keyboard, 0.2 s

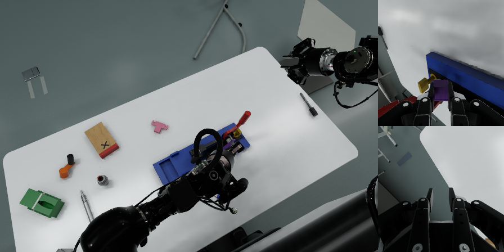R 316 641 551, -36 71 60, -17 59 -79, 29. L 135 771 296, 37 73 57, -68 63 -37, 22. Camera 847, 0 89 45, 100 0 0

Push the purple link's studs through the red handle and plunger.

L> w1 x22
